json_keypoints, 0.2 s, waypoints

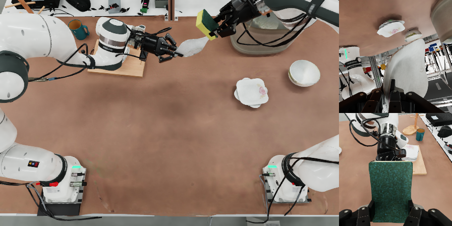R 485 -150 430, 11 70 -71, 99 -16 -1, 54. L 466 -33 302, -17 -94 -28, 92 -26 29, 10. Camera -92 7 1032, 36 1 -93, 0 -100 -1
{"right": {"points": [472.5, -233.7, 515.3, 448.9, -144.5, 430.1, 521.7, -156.1, 429.8]}, "left": {"points": [486.9, 79.8, 336.1, 480.0, -37.2, 306.5, 452.1, -29.5, 297.8]}}

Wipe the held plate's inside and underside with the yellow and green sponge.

{"right": {"points": [407.9, -204.2, 488.2, 404.7, -118.0, 403.1, 437.4, -123.3, 403.0]}, "left": {"points": [489.8, 83.2, 307.8, 476.5, -35.3, 290.6, 457.3, -32.1, 295.5]}}
